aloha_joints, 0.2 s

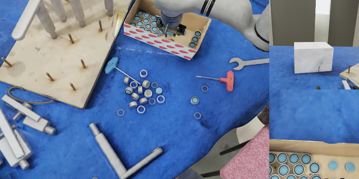R joints 67 74 -125 -43 -116 -88 262, 469 -393 36, 13 -31 -94, -91 -41 1, 22. L joints -2 -111 39 120 109 78 -150, 425 333 203, 93 -25 -27, -25 -97 4, 63. Camera 216 35 742, 26 -26 -93, -71 -70 0
[-0.038, -1.944, 0.682, 2.102, 1.896, 1.366, -2.620, 1.00, 1.169, 1.300, -2.190, -0.758, -2.027, -1.530, 4.581, 0.35]

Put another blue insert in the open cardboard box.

[-0.038, -1.944, 0.682, 2.102, 1.896, 1.366, -2.620, 1.00, 1.162, 1.316, -2.195, -0.732, -2.033, -1.506, 4.568, 0.00]
